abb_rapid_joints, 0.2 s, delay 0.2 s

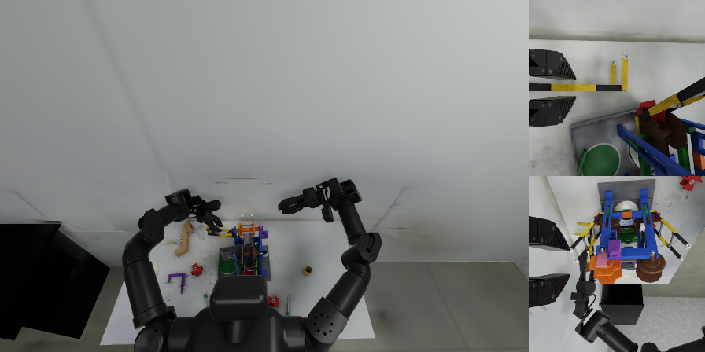R joints -84 -49 71 -55 -44 -81 93, 481 -173 368, 0 81 -58, 0 58 81, 34. L joints 68 152 32 -66 67 -4 -56, 541 157 93, -5 -41 -91, -99 12 0, 24. Camera -91 -56 1232, 67 -3 -74, -2 -100 2
T_ROB_R: MoveAbsJ [-84.0,-48.8,71.4,-55.1,-43.8,-81.2,93.5], vmax, fine, tool0;
T_ROB_R: g_MoveTo 33.6;
T_ROB_L: MoveAbsJ [67.9,152.4,32.4,-65.9,67.4,-4.1,-56.1], vmax, fine, tool0;
T_ROB_L: g_MoveTo 24.0;

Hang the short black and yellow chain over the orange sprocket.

T_ROB_R: g_MoveTo 35.0;
T_ROB_L: MoveAbsJ [69.5,153.1,32.6,-65.2,67.4,-4.3,-55.0], vmax, fine, tool0;
T_ROB_L: g_MoveTo 23.3;
